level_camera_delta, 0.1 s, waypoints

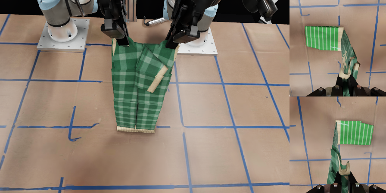R -26 295 311, 21 98 0, 1 0 100, 12. L 79 297 310, -21 98 0, 0 0 -100, 12. Camera 810, 6 86 50, 100 -7 0

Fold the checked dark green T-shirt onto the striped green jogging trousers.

R500500501500501500488 L500499500500500500488
